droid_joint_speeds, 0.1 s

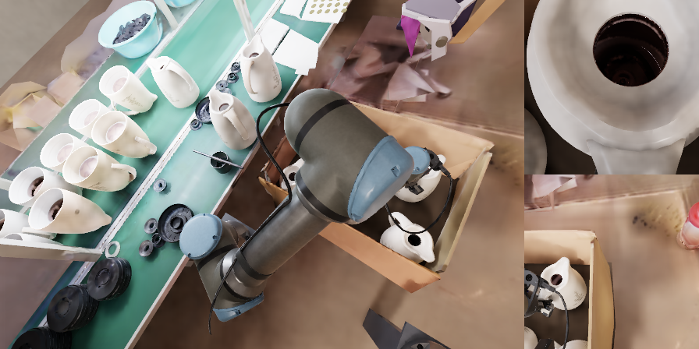R joints -74 -54 -111 -77 84 16, 377 -363 434, 49 2 -87, -2 -100 -3, 88. L joints -117 -144 -104 -8 90 4, 526 -115 -168, 24 -14 -96, -51 -86 0, 27. Camera 79 -7 764, 22 41 -89, 50 -83 -25

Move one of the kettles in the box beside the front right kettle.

[0.00, 0.00, 0.00, 0.00, 0.00, 0.00, 0.00, 0.00, 0.18, -0.06, -0.12, 0.00, 0.00, 1.00]
